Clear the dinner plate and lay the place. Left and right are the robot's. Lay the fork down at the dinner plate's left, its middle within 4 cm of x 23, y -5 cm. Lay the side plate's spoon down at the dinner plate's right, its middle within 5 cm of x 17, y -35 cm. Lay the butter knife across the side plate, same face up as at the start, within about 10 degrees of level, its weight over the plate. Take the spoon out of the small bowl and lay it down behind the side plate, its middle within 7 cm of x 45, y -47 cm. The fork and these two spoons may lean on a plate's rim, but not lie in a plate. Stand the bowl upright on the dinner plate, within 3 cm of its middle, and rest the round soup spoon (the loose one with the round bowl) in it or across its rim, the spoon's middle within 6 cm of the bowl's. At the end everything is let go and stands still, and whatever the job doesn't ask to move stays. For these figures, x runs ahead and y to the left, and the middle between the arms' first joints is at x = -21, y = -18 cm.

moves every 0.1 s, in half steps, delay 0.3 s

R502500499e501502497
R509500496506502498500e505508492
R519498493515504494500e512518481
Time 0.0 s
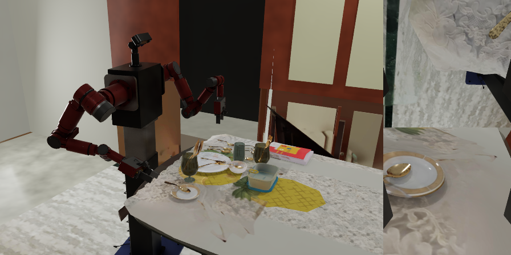C520 R457692598587536467476473407078e332662644 L551690793502600499467499406078e510670810

R527498492519506493500e519526471
R535498491523506493500e526532462
R543498494529504493500e534536453
R551498498531504492500e539538445
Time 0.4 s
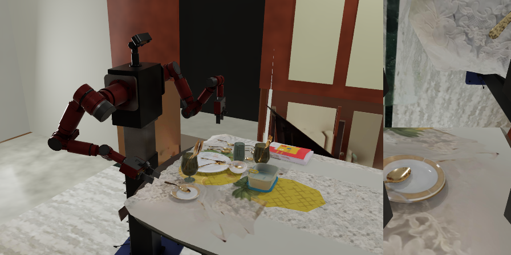C520 R460692597587536468473481406078e334664641 L551690793502600499467499406078e510670810

R553500504535502495500e546538440
R556502513538500498500e552534433
R557502521539498500500e559532429
R553504527536494505500e562526427
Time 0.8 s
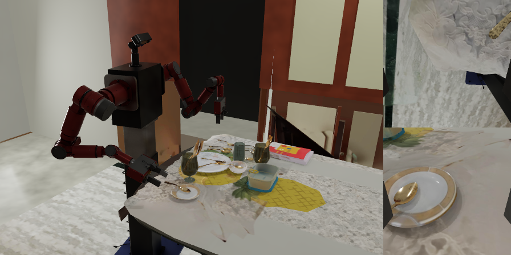C520 R469693596588540474469506405078e342671631 L551690793502600499467499406078e510670810

R546504532534492511500e565520424
R539502536534492515500e567512423
R529504538529490519500e566504426
R519504538523490521500e564496427
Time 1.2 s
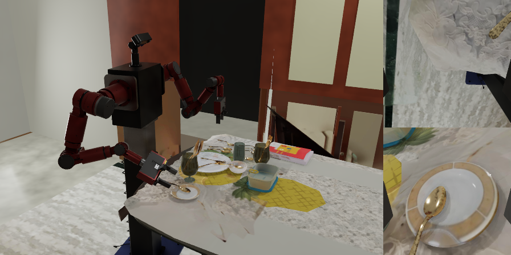C520 R480696602586550489469533411078e354677616 L551690793502600499467499406078e510670810

R506506532520490525500e559488431
R495506527516490526500e556482434
R488504519512492527500e552478440
R479504512508492527500e546476446
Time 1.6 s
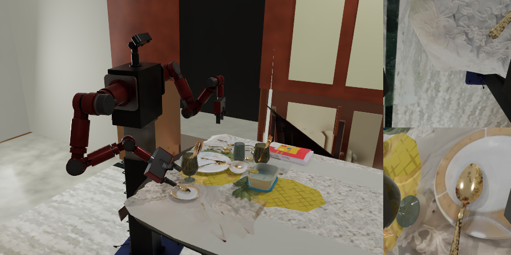C520 R484699611576565508468548418078e368678601 L551690793502600499467499406078e510670810

R475502507505494526500e537474452
R473502502503496525500e533474458
R475500497501496519500e525476465
R476500494499496515500e518480474
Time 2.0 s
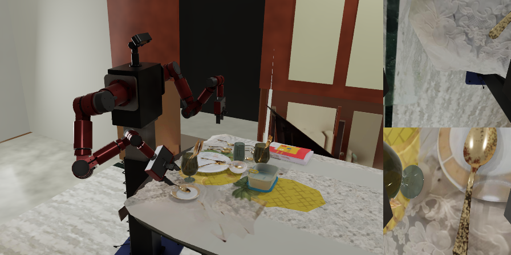C520 R480701616559579520463548421078e378674589 L551690793502600499467499406078e510670810

R483500494498498511500e514486482
R492498497500500506500e509492490
R497498499e505496496
hold
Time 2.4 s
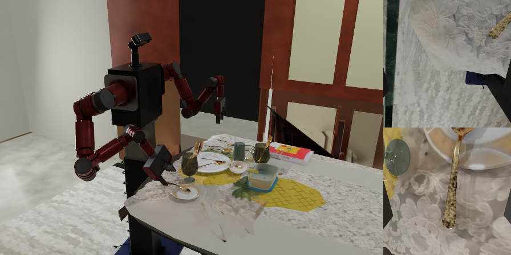C520 R474702616545586522458543420078e383669582 L551690793502600499467499406078e510670810

hold
hold
hold
R503510503498502507494
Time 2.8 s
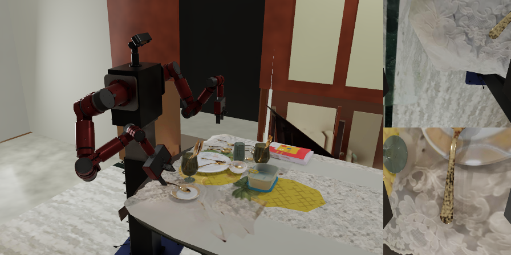C520 R473702616544587523458542420078e385669581 L551690793502600499467499406078e510670810

R507522506499504513494
R510520509500504511488
R510520509498504511488
R510522509499504513488
R510520509501502513488e536514521
R510522509500500506488e519514523
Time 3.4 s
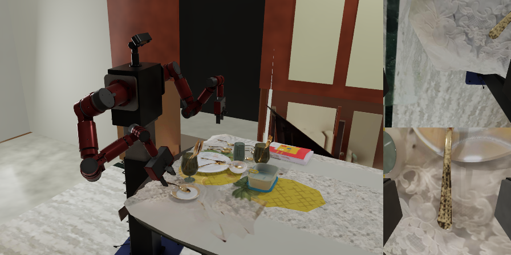C520 R474706617537591520452537421062e390670582 L551690793502600499467499406078e510670810

R512522510500500500488
R504516505500500500488
R501512504500500500488
R503514503500500500490
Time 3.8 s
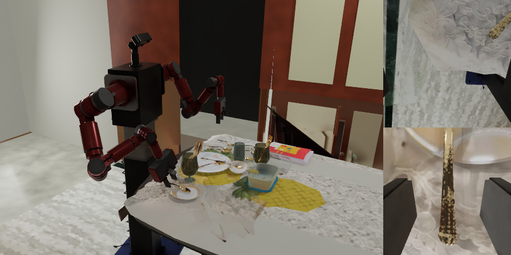C520 R476711619531593519448534421042e396672585 L551690793502600499467499406078e510670810

R503510503500500500488
R501508502500500500488
R500504500500500500490
R500502500501500502492
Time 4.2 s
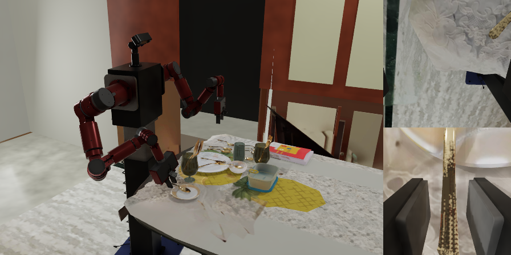C520 R477713619531593519448534422022e395672586 L551690793502600499467499406078e510670810

R500500500500500500493
R500500500500500500495
R500500500500500500495
R500490500500500500504
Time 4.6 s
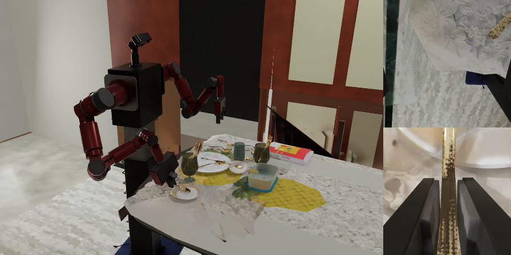C520 R477714620531593519448534422011e396672586 L551690793502600499467499406078e510670810

R500482500
R497478508505502502500e508508510
R491480516511504502500e504510516
R494484519511504502500
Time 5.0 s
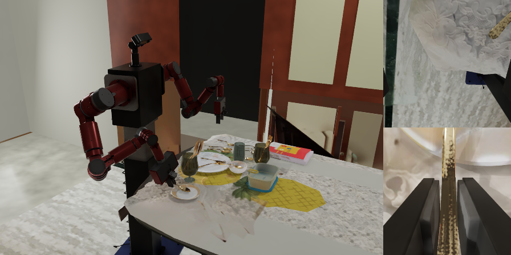C520 R477713620530593519448533422011e396672587 L551690793502600499467499406078e510670810

R491486516510504505500
R492482518512504504500
R489480517512504504500
R489480517512504504500
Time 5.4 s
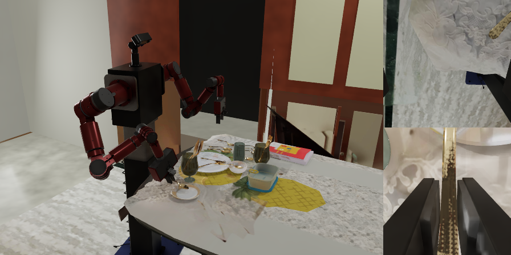C520 R475709623529592525445537426011e397674588 L551690793502600499467499406078e510670810

R491484516510504503500
R490484514510504503500
R489482515512502504500
R489480515512502504500e503510514
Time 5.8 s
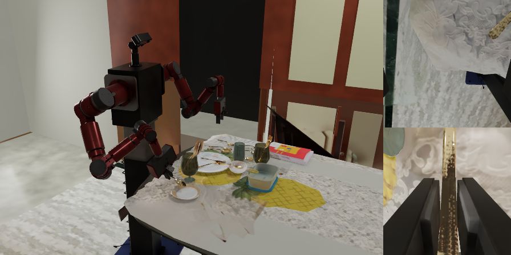C520 R473705626527591533441542431011e397674589 L551690793502600499467499406078e510670810

R489480515510504503500e504510516
R488480519511502502500
R490486514508500503500
R492486512508502503500
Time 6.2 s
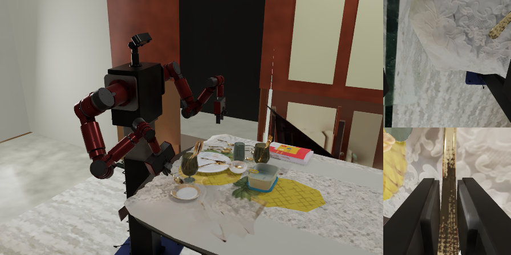C520 R470701629525589539438546436011e398675590 L551690793502600499467499406078e510670810

R488482513510502503500
R485482512510502503500
R486482514510500505500
R484480515510500505500
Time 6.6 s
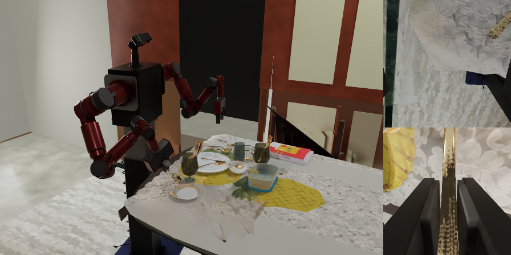C520 R467697633523586545436548440011e398676591 L551690793502600499467499406078e510670810

R486480514510502503500
R492490507507500502500e502508512
R489490506505500502500e502508512
R485482512508500503500
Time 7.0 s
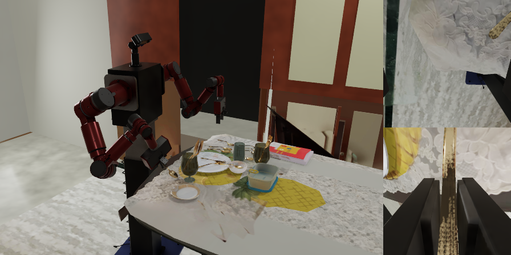C520 R464693636520583552434551444011e398676591 L551690793502600499467499406078e510670810

R485480512510500503500
R485482510510500503500
R483482511510500503500
R485484510508500503500
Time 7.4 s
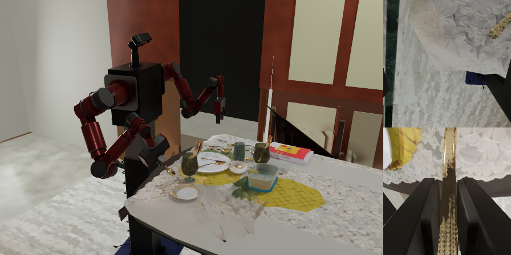C520 R461690638518581556433552447011e398677593 L551690793502600499467499406078e510670810

R484484508508498503500
R481482507507498502500
R481484507507500502500
R485488506507500502500
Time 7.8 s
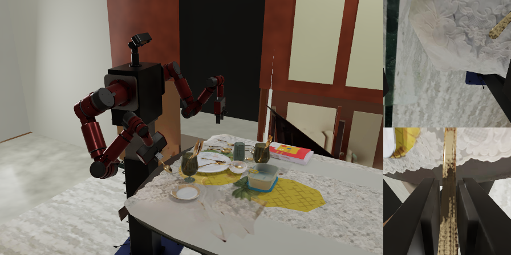C520 R457686640516577562432554450010e397677593 L551690793502600499467499406078e510670810

R494494502
hold
hold
hold
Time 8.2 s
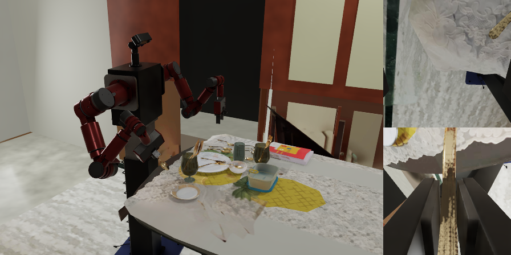C520 R454683642515574566432556453010e396677592 L551690793502600499467499406078e510670810

R501502504499498503500e506498500
R509506512497498503500e518498502
R518510525495496504500e530498506
R525516538491494505500e546494508
R530522546488492507500e557490510
R533526554484490508500e568486515
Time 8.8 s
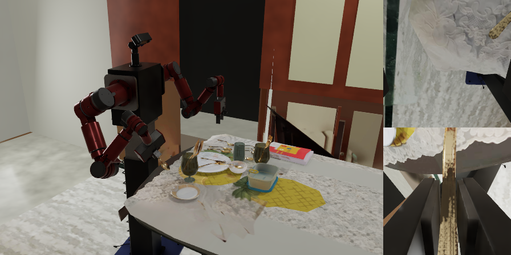C520 R455684644512575565431553451010e399677593 L551690793502600499467499406078e510670810

R536528557479490506500e575480518
R537532559474490504500e581474523
R538534554470490501500e583470526
R540536549465490498500e582464529
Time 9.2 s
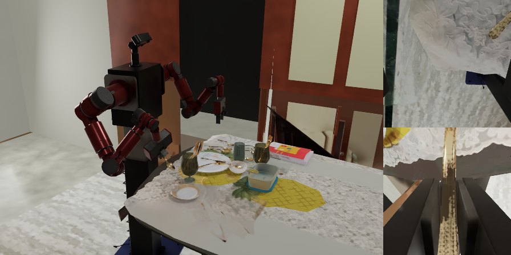C520 R463690655504584555432542440010e414673596 L551690793502600499467499406078e510670810

R541536540462490495500e581458533
R542534531462492489500e573456534
R543532522463494486500e564456533
R543528512462494484500e558456536
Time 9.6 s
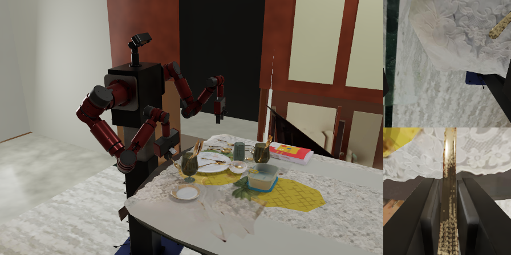C520 R470698665501594535435527429011e429667601 L551690793502600499467499406078e510670810

R544522505466496483500e550458535
R541516502470496483500e541462529
R535510497475496484500e531468525
R526506496482496487500e522478517
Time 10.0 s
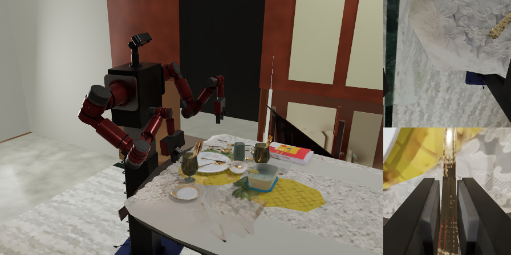C520 R480705668510599507440512421011e442658608 L551690793502600499467499406078e510670810

R516502498489498493500e512488510
R506500500e504496505
hold
hold
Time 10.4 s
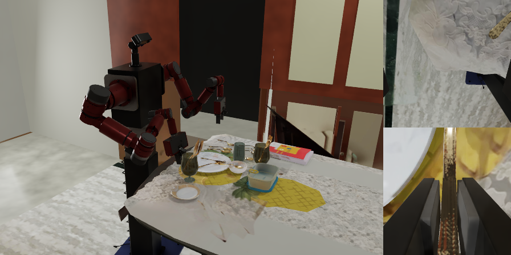C520 R486707668520598491443504418011e448652613 L551690793502600499467499406078e510670810

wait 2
R503506490501502502500
R508514482503504503500
R508516482e481526496
R507516480501502504500e480528503
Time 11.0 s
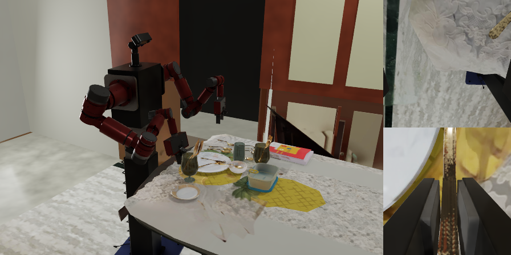C520 R487707668521597490443504418011e448652614 L551690793502600499467499406078e510670810

R505518485502504506500
R508514482501504504500
R505518490
R500524496e484524508
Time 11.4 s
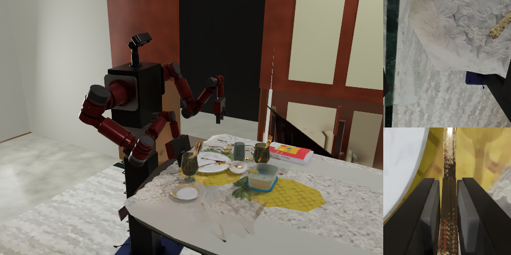C520 R489711664518598491441504420011e445656612 L551690793502600499467499406078e510670810

R497518499e483524513
R495510504
R498504501500500500514
R500502500500500500507
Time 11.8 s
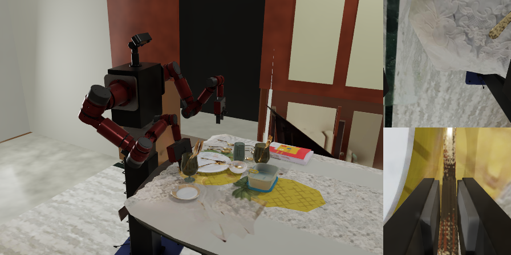C520 R490714662517598491440504420011e444658612 L551690793502600499467499406078e510670810

hold
hold
hold
hold
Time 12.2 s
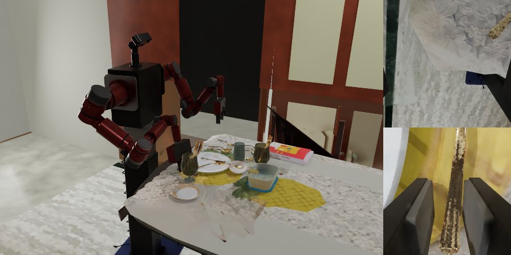C520 R490715662517598492439504421018e443659613 L551690793502600499467499406078e510670810

hold
R500488500
R500476500
R501480502
R510484503499500503500
R517482506496500506500e513494529
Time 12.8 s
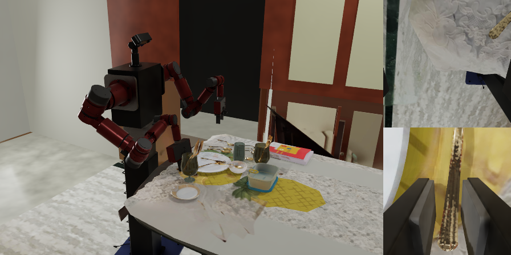C520 R490714662517598491440503420017e443659613 L551690793502600499467499406078e510670810

R520478507495500504500e513494536
R511488511
R512486508500500504529
R514480508498500507529
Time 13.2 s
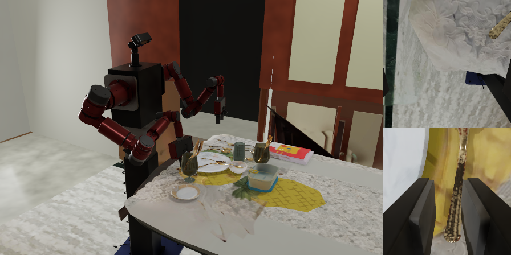C520 R492710662514598489439500420017e446657616 L551690793502600499467499406078e510670810

R512480510498498505513e509494531
R507490506e500504522
R500498506
hold
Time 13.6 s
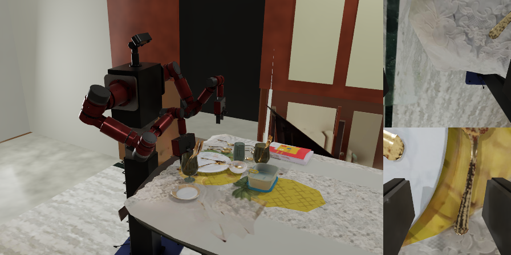C520 R495706664510599488440496420047e448655620 L551690793502600499467499406078e510670810

hold
R505502509e502498506
R524508529503498497500e510490520
R545514551503496492500e518478536
R563514566502494489500e522466554
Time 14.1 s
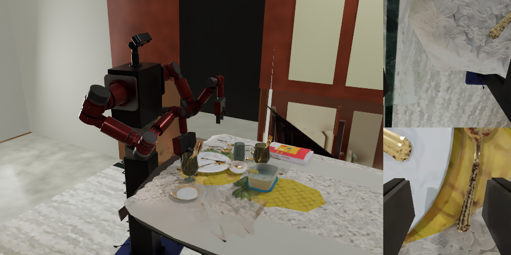C520 R495706665509599488440496420047e449654624 L551690793502600499467499406078e510670810

R581508572503494486500e523458566
R588500567502496482500e520456569
R589490560500496478500e515456567
R582482548500496477500e507462559
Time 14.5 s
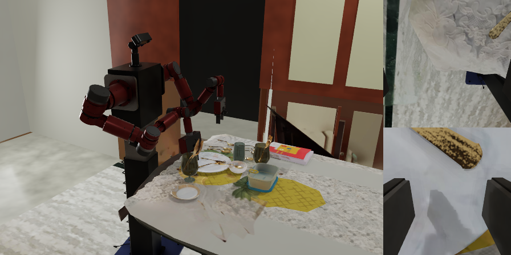C520 R507709677516598491443502418047e452649632 L551690793502600499467499406078e510670810

R567478535499496479500e502472546
R539484519499498487500e501482530
R514492508e500494511
hold
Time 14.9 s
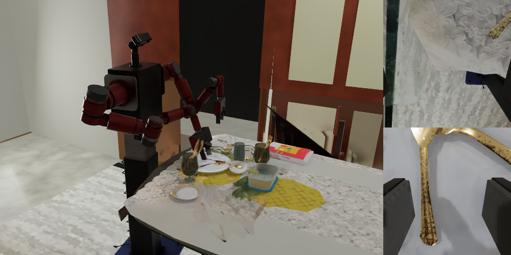C520 R525707688532594493446512417047e455641645 L551690793502600499467499406078e510670810

hold
hold
hold
R506512498500500500494
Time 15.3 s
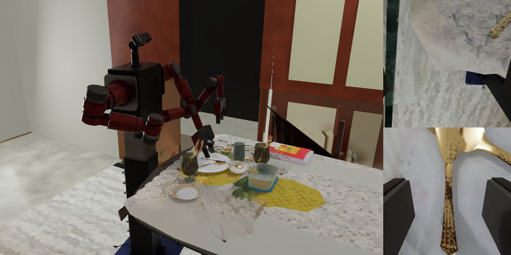C520 R529705690536593493447514416047e455640648 L551690793502600499467499406078e510670810

R509522495500502500494
R505518496500502500488
R506520500500500500488
R508526499500500500489
R502516499500500500492
R502512499
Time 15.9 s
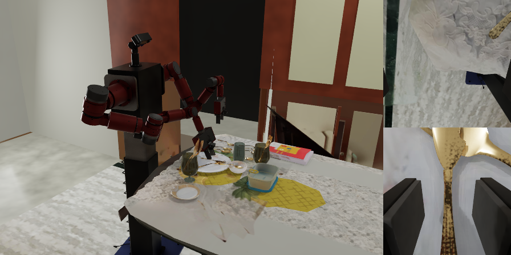C520 R531709689536593493446515417031e454640650 L551690793502600499467499406078e510670810

R504514499e489508521
R502510499500500500494e490508519
R498510505501500502494
R501504502501500502490
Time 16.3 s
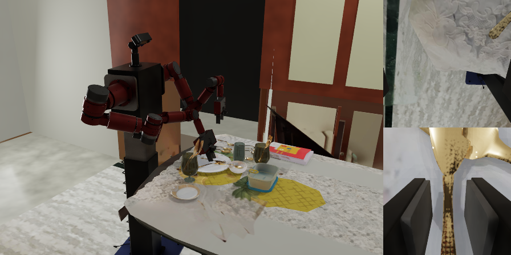C520 R532712689536593493447515417022e453641653 L551690793502600499467499406078e510670810

R499500503500500500491
R500500500500500500494
R499502498500500500495
R500500500500500500495
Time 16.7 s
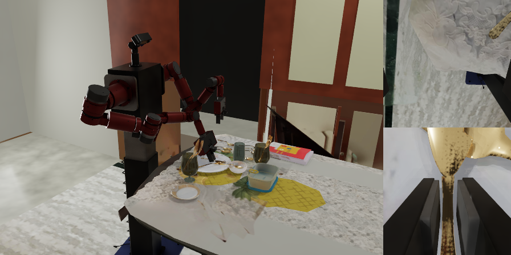C520 R532714689536593493447515417011e451642656 L551690793502600499467499406078e510670810

R500490500500502500504
R500480500
R492480495503502503500
R483482489506502504500
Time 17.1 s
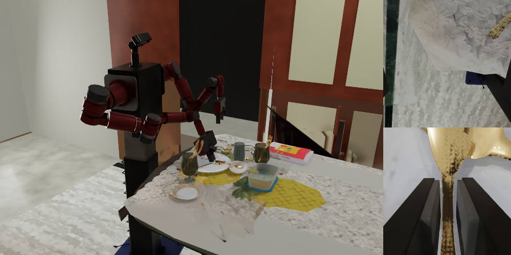C520 R532713689536593493446515417011e452642654 L551690793502600499467499406078e510670810

R484484487507502502500
R487488488507502502500
R489484487506502500500
R492480486506504498500
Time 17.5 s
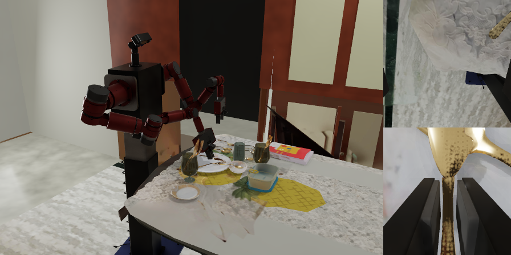C520 R530709688534594495445516418011e454642649 L551690793502600499467499406078e510670810

R492480486e493520477
R492478486504502499500e491522482
R490480491507502497500
R491480486506502498500
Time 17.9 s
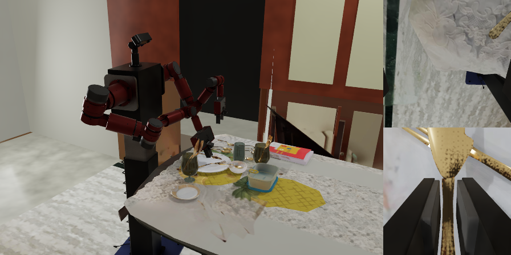C520 R527705685535594498444519420011e454645640 L551690793502600499467499406078e510670810

R494486489
R496484491504502499500
R496478489505504496500e488522492
R496478484504504494500e485526495
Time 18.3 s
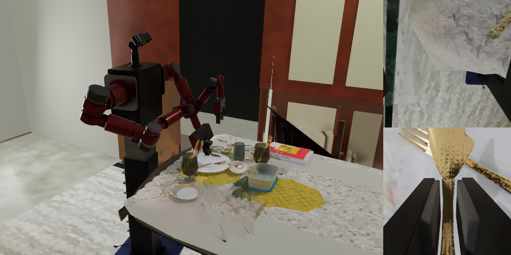C520 R526700683536593501443523421011e453648636 L551690793502600499467499406078e510670810

R491480493506502498500
R493478488504502499500
R497478486505502496500
R497482486502502495500e490516495
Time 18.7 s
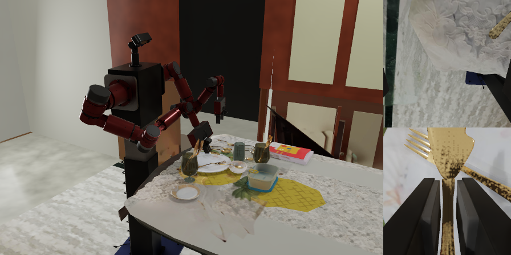C520 R525696681539592503442527423011e452651634 L551690793502600499467499406078e510670810

R495482487502504495500e488518502
R493480492505502496500
R495478487503502497500
R494478485503504497500
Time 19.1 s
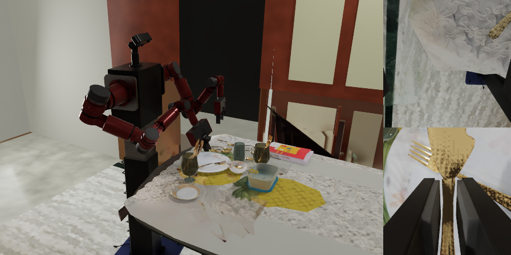C520 R524691677542591504442530424011e450653631 L551690793502600499467499406078e510670810

R494478485504504494500
R496478484504502494500e489516500
R497482486e489514506
R493484494503502497500
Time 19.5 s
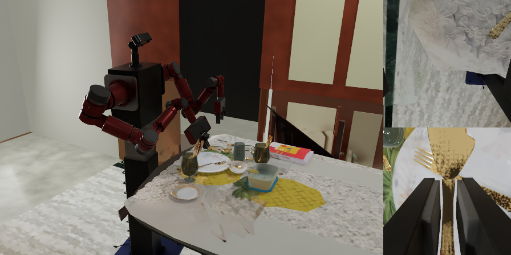C520 R522686675545589506441534426010e449655629 L551690793502600499467499406078e510670810

R494480489504504494500
R494478485504504494500
R494478483
R494478485503502497500
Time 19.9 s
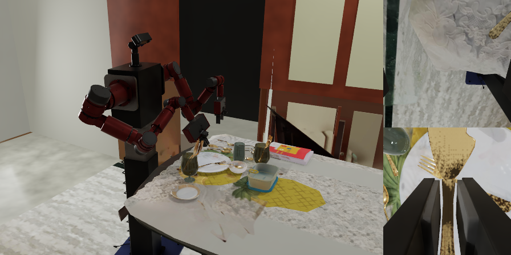C520 R522681672548587507442538428010e448657628 L551690793502600499467499406078e510670810

R496478484504504494500e492510501
R497482486502504495500e491512505
R494482489502502495500
R493480488502502495500
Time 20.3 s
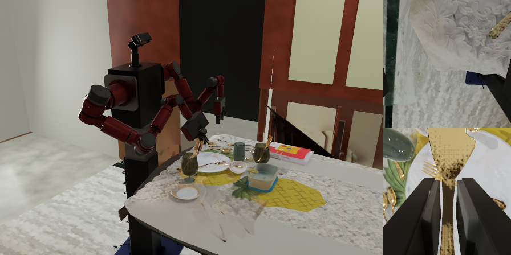C520 R520677669551586508441541430010e447658626 L551690793502600499467499406078e510670810

R492480486502502495500
R492478484502502495500
R494480483502504495500
R494480485504504494500
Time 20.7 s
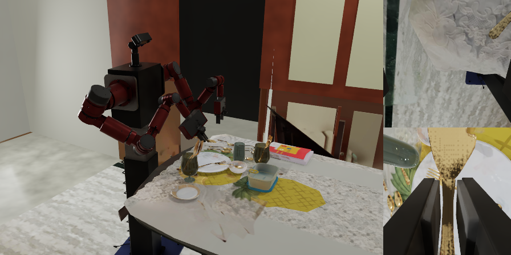C520 R519672666555583508442545432010e446659626 L551690793502600499467499406078e510670810

R495482487502502495500
R494482485502502495500
R492480486502504495500e493508505
R492480484502504495500e494508507
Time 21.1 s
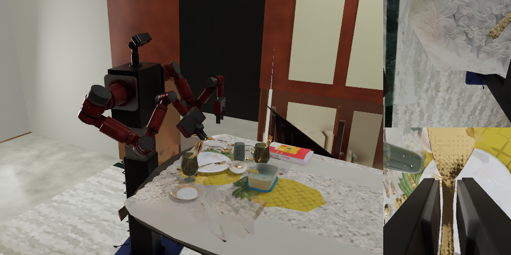C520 R518668663558581508442549434011e445660624 L551690793502600499467499406078e510670810

R491480488504502494500
R492480484502502495500
R492484486502502495500
R493482488502504495500
